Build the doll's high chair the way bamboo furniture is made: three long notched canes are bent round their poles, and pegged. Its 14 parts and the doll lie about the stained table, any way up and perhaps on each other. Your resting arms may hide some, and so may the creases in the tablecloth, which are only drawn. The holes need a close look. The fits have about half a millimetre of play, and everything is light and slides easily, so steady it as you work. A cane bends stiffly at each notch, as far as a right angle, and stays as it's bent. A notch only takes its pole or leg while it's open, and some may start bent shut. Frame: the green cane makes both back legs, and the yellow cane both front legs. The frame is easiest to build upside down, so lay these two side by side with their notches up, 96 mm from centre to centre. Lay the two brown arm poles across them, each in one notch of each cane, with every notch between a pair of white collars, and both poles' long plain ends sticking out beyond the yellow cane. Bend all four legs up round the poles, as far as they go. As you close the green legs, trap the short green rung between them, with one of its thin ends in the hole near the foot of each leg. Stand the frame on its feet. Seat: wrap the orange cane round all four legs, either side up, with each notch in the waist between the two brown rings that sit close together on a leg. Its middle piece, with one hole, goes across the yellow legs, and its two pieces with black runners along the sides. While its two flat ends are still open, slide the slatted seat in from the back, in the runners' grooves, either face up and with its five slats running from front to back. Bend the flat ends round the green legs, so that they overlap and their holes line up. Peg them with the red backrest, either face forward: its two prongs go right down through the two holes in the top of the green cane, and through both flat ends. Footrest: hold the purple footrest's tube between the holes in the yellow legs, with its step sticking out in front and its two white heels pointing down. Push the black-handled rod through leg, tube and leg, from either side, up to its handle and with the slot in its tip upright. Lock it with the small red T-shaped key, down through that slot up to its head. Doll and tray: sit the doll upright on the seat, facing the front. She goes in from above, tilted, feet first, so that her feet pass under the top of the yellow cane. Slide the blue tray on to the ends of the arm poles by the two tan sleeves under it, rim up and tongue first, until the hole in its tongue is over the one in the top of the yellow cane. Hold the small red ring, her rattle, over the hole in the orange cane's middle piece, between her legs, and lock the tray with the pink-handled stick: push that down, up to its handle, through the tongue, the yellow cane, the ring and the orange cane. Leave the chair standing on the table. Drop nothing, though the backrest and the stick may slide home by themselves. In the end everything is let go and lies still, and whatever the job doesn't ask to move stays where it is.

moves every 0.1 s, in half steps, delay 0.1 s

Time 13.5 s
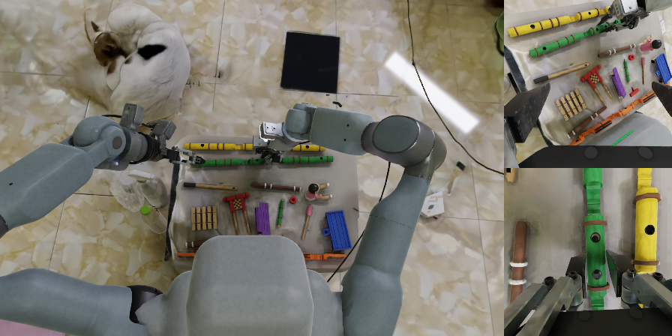C569 R507814379466594497498502600020e581682335 L458750356550585518584458466102e379643274

R500500498500500500490
R500500498500500500490
R500500498500500500490
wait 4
R500490500
R500480500
R509470478500504500490
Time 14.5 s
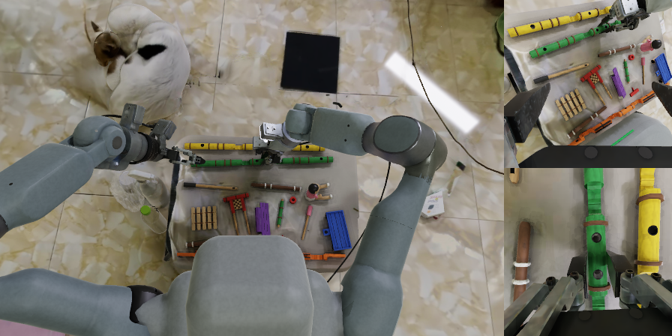C569 R507813378466594496497503600020e582681334 L458750356550585518584458466102e379643274

R516468453500506500490
R510480456
R510500452500504500490e539502480
R515512449502508500490e545510478
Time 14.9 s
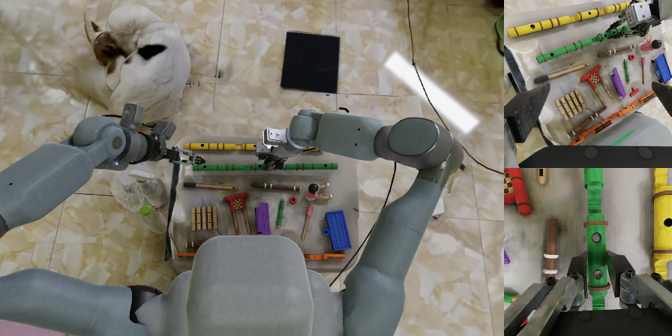C569 R510810370467594499501502600020e588678331 L458750356550585518584458466102e379643274

R508512452
R499518474
R502526498
R502522500500500500514
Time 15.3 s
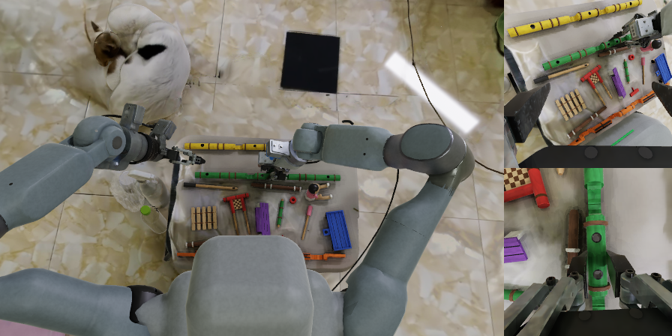C569 R511813364466594499503502600020e592680329 L458750356550585518584458466102e379643274

R502508502500500500507
R500500504
R502500504
R502500504
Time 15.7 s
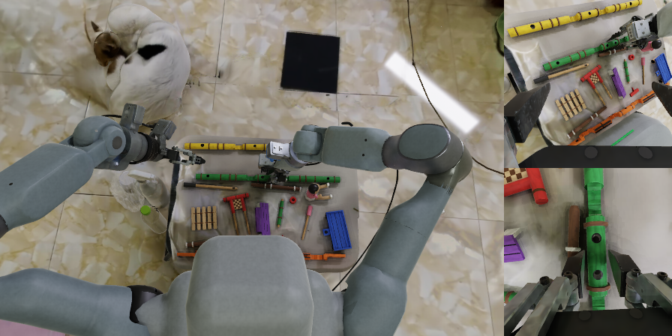C569 R511814364466594498503503600027e592680329 L458750356550585518584458466102e379643274

R500500504
R504494504
R506486504
R512470505
R518458505
R516464507
R510474504
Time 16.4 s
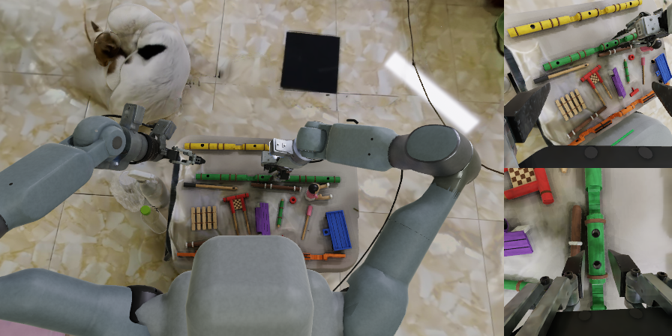C569 R513807364466594499503503600027e594677327 L458750356550585518584458466102e379643274

R506488500
R504496502
R502500502
R502500504
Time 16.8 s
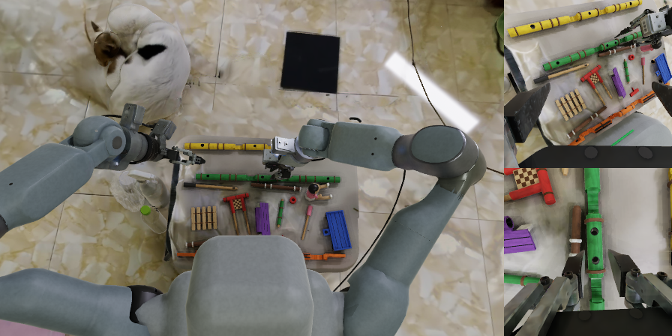C569 R514806364466594499503503600027e595675325 L458750356550585518584458466102e379643274

hold
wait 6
R495490512
R491480524
R481480551
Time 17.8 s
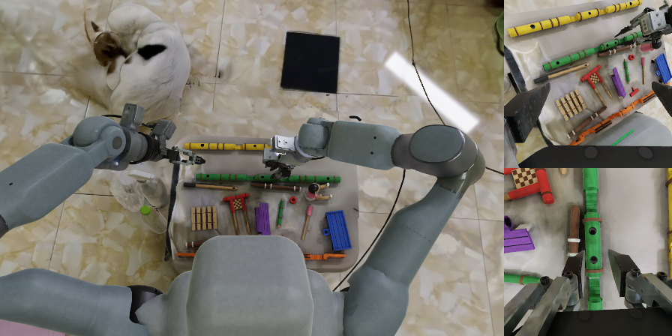C569 R513805366466594498503503600027e593675327 L458750356550585518584458466102e379643274

R477486567
R472490573
R482496547
R484502543502500500504
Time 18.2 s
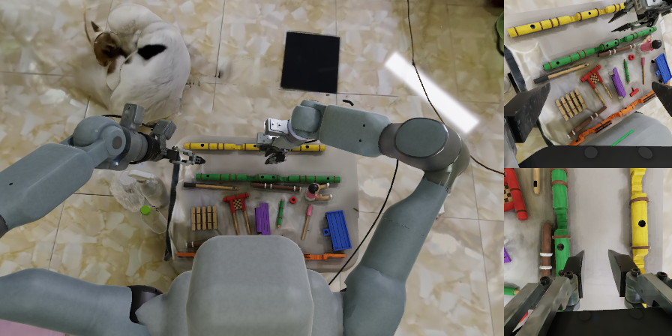C569 R509802378466594499503502600027e587676330 L458750356550585518584458466102e379643274

R484510543
R480508545e479528517
R486508539e487526513
R487506529
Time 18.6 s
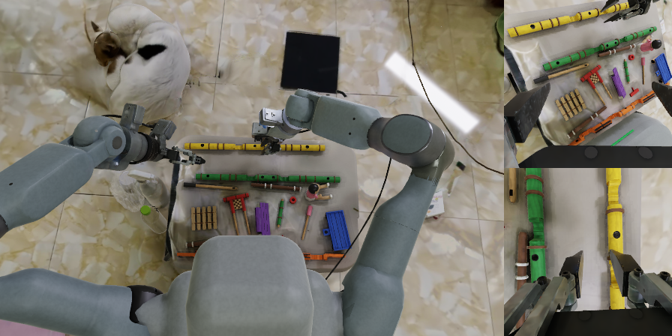C569 R506804386466594499502502600030e582679333 L458750356550585518584458466102e379643274

R489504523
R493502514
R496506510
R496510508
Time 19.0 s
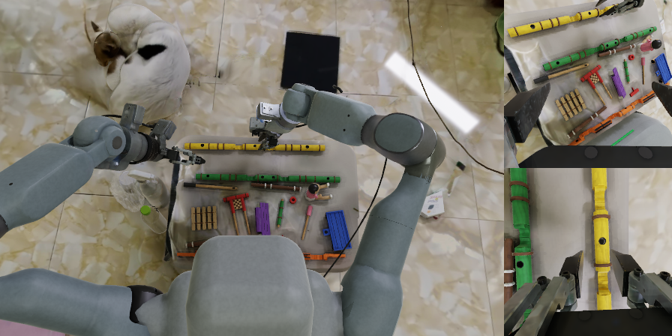C569 R505804390466594499503502600030e580682335 L458750356550585518584458466102e379643274

R494512508
R494512508
R494512510
R496510506
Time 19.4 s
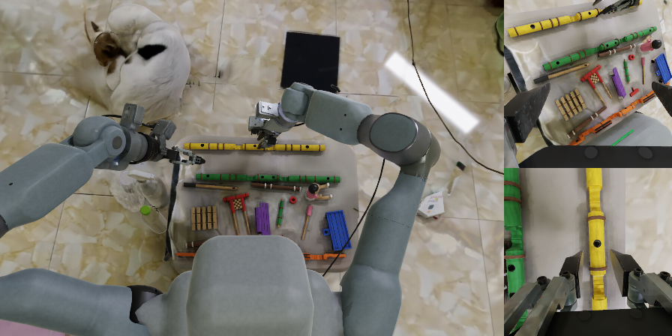C569 R504806392466594499503502600030e578684336 L458750356550585518584458466102e379643274

R498506502e508512500
Re510508499
hold
hold
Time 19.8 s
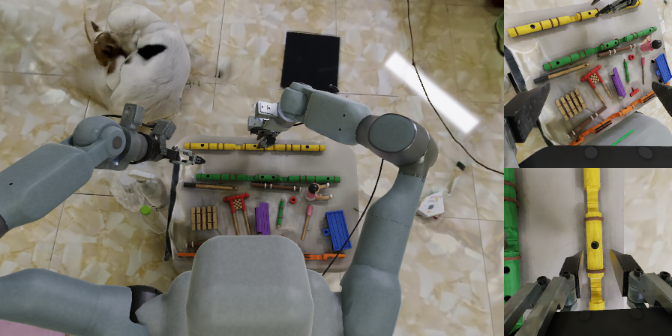C569 R503807392466594499502502600030e578685336 L458750356550585518584458466102e379643274

hold
R496512500
R492522500
R490524497
R490520497
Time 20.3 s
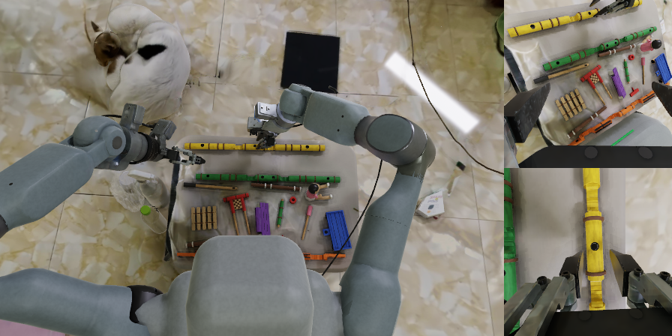C569 R503810392466594499503502600030e578687337 L458750356550585518584458466102e379643274

R494510502
R494508502e504518500
R492510502e504520500
R492516498
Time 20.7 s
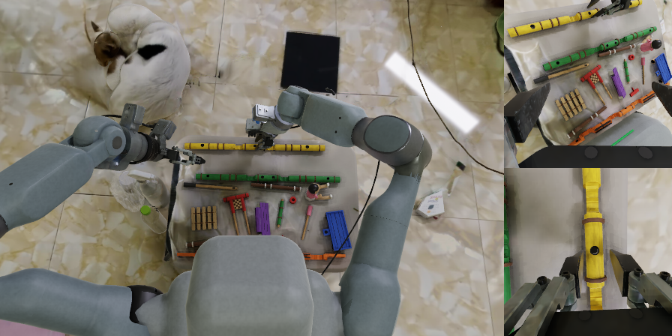C569 R501812392466594499503502600030e577690337 L458750356550585518584458466102e379643274

R494516500
R494510500
R496504500500500502479
R498500500500500502479
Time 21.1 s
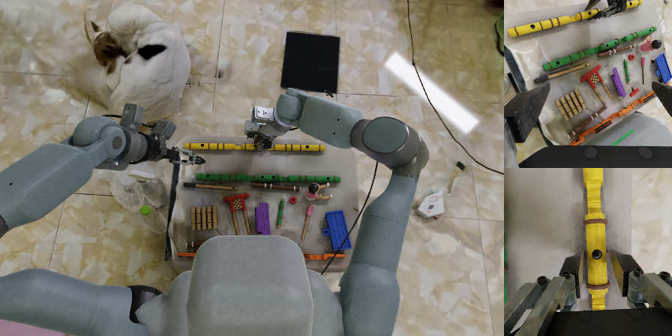C569 R501814392466594499503502600024e577692338 L458750356550585518584458466102e379643274

R498500500500500500486
R498500500500500500490
R498500500500500500490
R498500500500500500490
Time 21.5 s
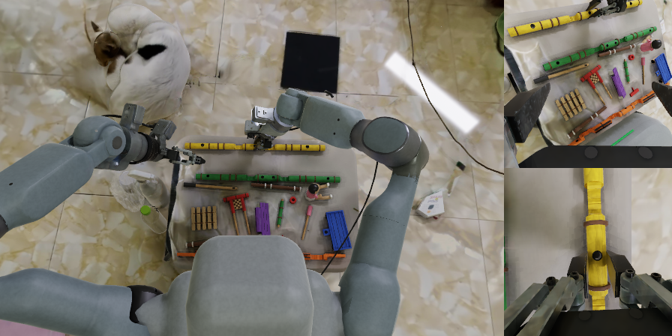C569 R501814392466594499503502600020e577692338 L458750356550585518584458466102e379643274

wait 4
R500494500
R500488500
R506472496
R514460497
R530472492
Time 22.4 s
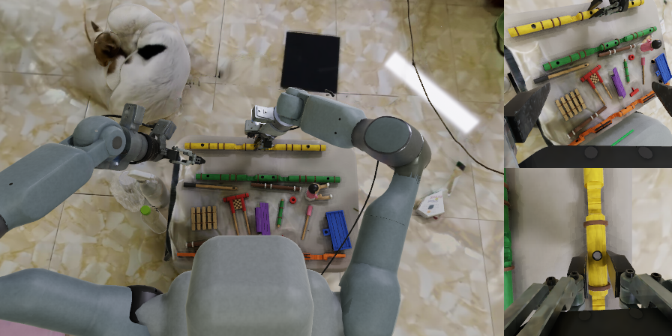C569 R502811391466594499503502600020e579690337 L458750356550585518584458466102e379643274

R541490486
R541502484
R531500490
R524498493500500500490
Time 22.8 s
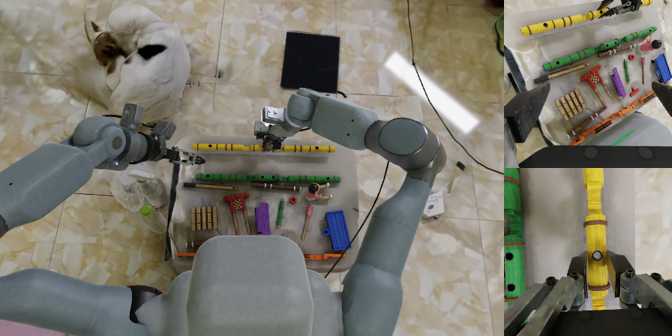C569 R509810388466594498503503600020e584687334 L458750356550585518584458466102e379643274

R520498495
R510502499
R504508500
R504514500e506516500
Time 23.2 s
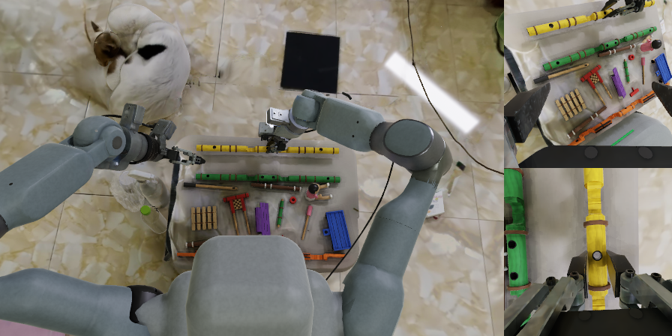C569 R511810388466594499503503600020e586688333 L458750356550585518584458466102e379643274

R504518498e506518500
R502514500
R502508502
R502502502
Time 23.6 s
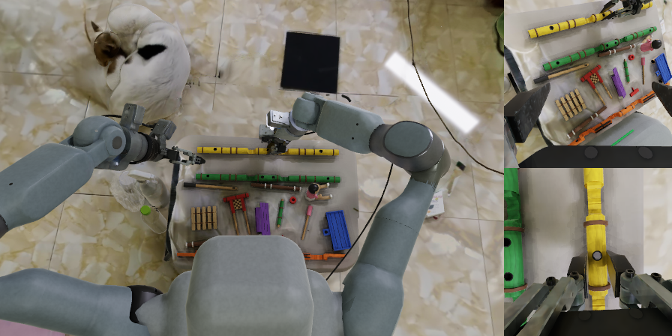C569 R512813387466594498503503600020e587690334 L458750356550585518584458466102e379643274

hold
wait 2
R500504502
R500508502
R502508502
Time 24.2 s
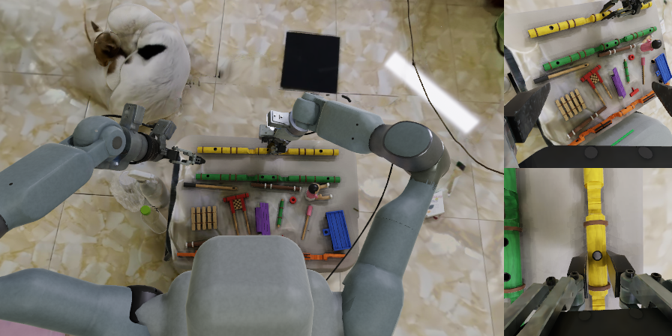C569 R512814387466594499503503600020e587690334 L458750356550585518584458466102e379643274

hold
hold
hold
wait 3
R500500500500500500514
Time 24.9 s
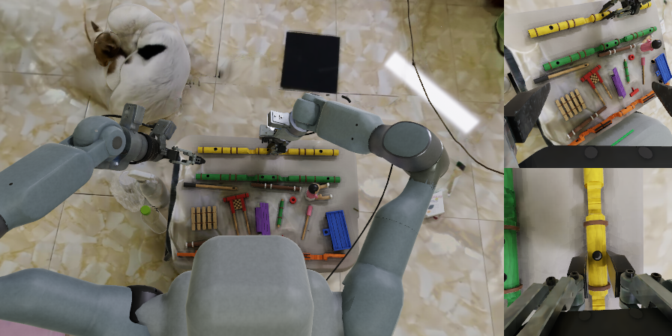C569 R512814388466594499503503600020e586691334 L458750356550585518584458466102e379643274

R500500500500500500507
hold
hold
hold
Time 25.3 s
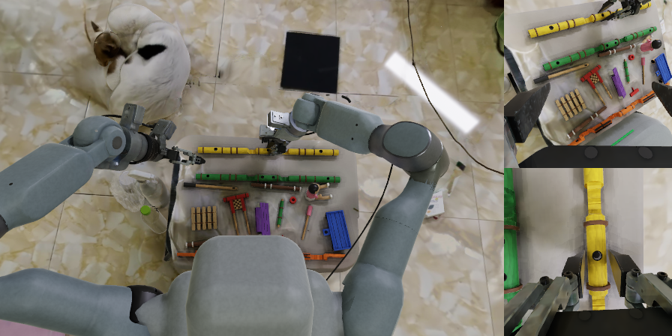C569 R512814388466594499503503600027e587690333 L458750356550585518584458466102e379643274

hold
R502492500
R506486498
R512468499
R518456501
R514462503
R510474501
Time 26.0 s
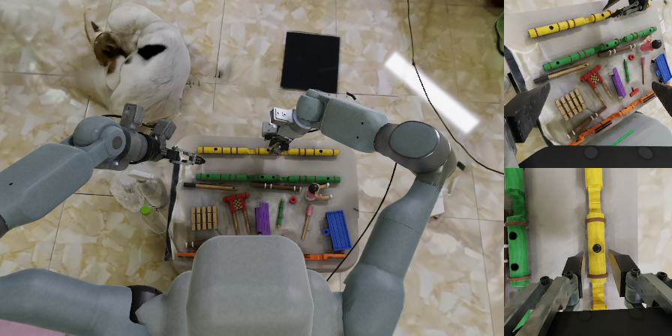C569 R514808388466594499503502600027e589687332 L458750356550585518584458466102e379643274

R504488496
R502494500
hold
hold
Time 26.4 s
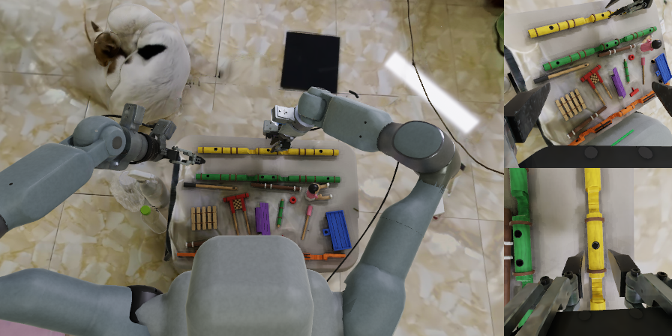C569 R515806388466594499503503600027e591685330 L458750356550585518584458466102e379643274

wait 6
R505500480502502500500
R510500462504502500500
R518496419508504498500
R524490387512506499500
R521492363512504501500
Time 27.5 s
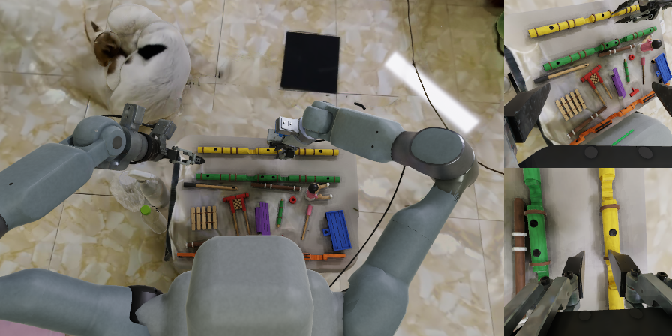C569 R520806375467594508508495600027e601683323 L458750356550585518584458466102e379643274

R517496361512502501500
R509510396510502501495
R501520436510502501495
R500516470
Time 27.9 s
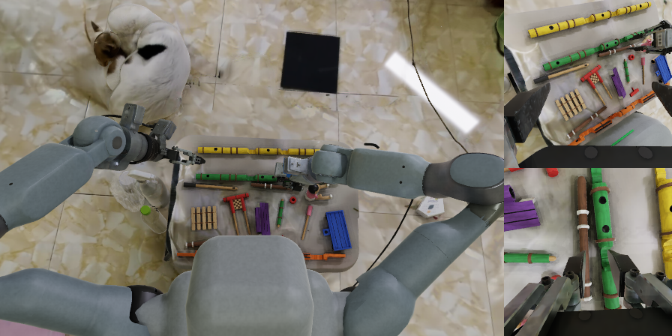C569 R523807357468593518511484598023e613683313 L458750356550585518584458466102e379643274

R499510480
hold
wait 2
R496514502496500502500
R492522506492500502500
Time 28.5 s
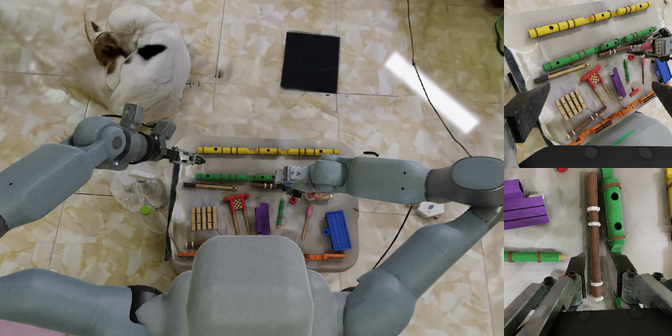C569 R522809355467593517511486598022e613684313 L458750356550585518584458466102e379643274

R492522508492502500500
R494516510e473488527
R496510504e475480519
R502508506
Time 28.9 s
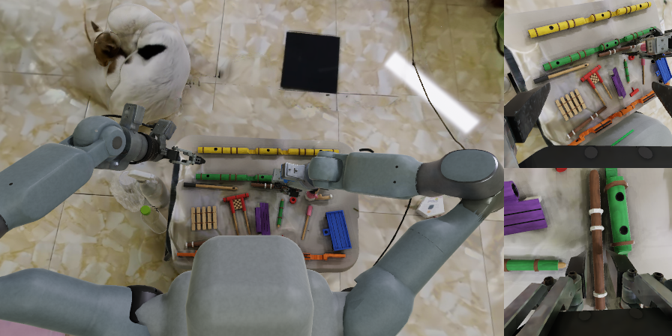C569 R521812355467594514512490599022e610684316 L458750356550585518584458466102e379643274

R498510508
R496512506
R494514502498500502500e481494517
R494508504e479488515
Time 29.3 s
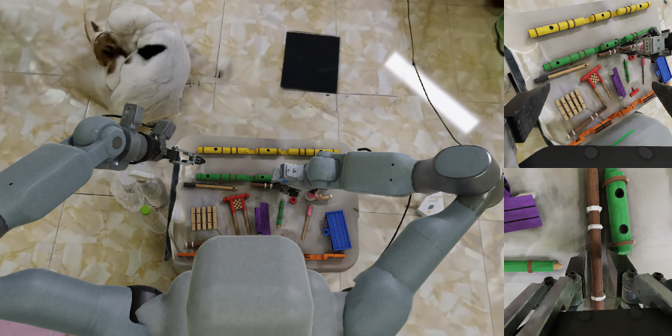C569 R520815356467593513512490599022e607683318 L458750356550585518584458466102e379643274

R502502506500500498478
R502498506500500498478
R500498504500500500487
R500498504500500500489
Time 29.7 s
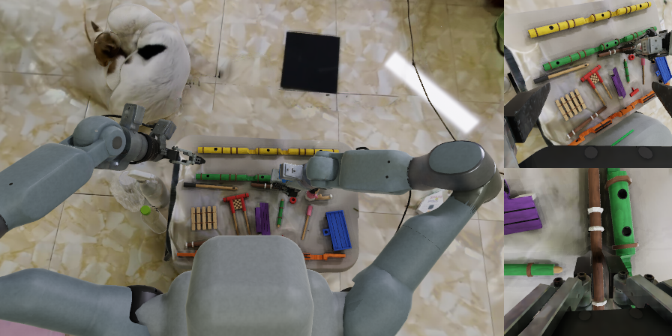C569 R520815356467594513512491599011e605682320 L458750356550585518584458466102e379643274

R500498504500500500489
R500498504502500500489
hold
hold
hold
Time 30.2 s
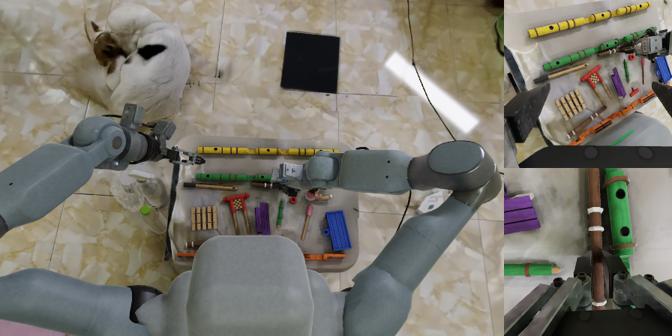C569 R520815356467594513512490599011e605682320 L458750356550585518584458466102e379643274

hold
R500490500
R500482500
R500464502500504500490
R500450502498508500490
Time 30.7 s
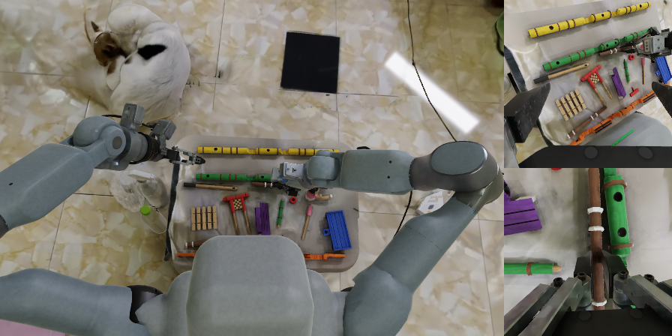C569 R521812356468594514513490599011e606680318 L458750356550585518584458466102e379643274

R498454508500530500490e507476486
R499464514502554498490e504492494
R499472514502558498490
R495472520502558500490
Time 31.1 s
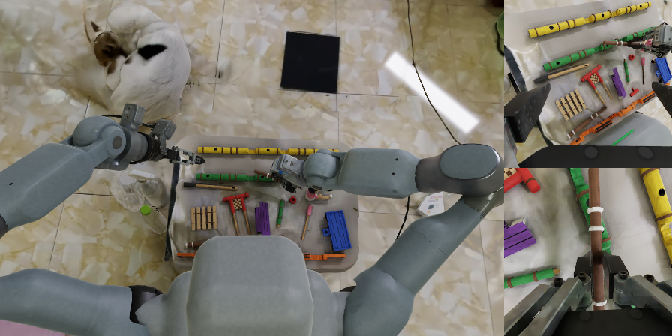C569 R521804361476594525545488588011e606678317 L458750356550585518584458466102e379643274

R497480526500560500490e475502523
R496482532500558498490e458490534
R502488542502558496490
R501492550504560498490
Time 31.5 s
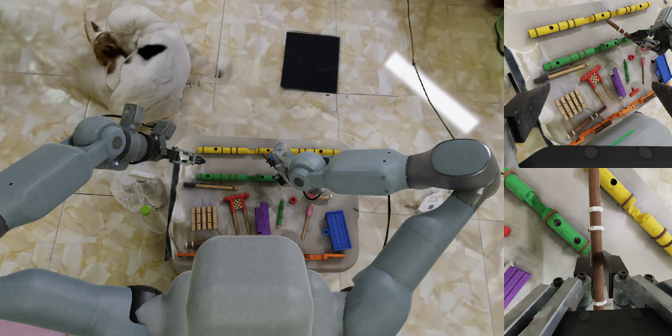C569 R522800368490594533580487559011e601679322 L458750356550585518584458466102e379643274

R504510544502560498490
R504518544500560498490
R506532538500558500490
R506540538502556500490e464572532
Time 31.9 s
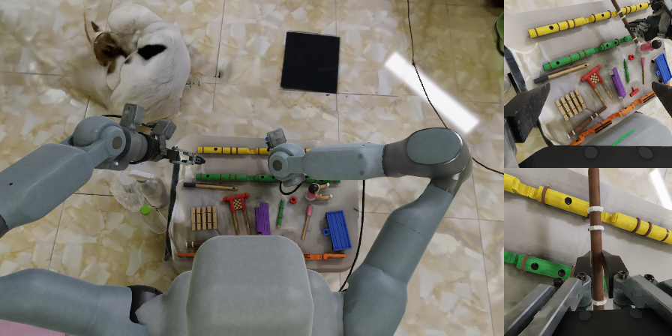C569 R524803377507593535597486518011e593685329 L458750356550585518584458466102e379643274

R505538522500540498490e481572521
R497532510498526500490
R496516504500512502490
R498506502
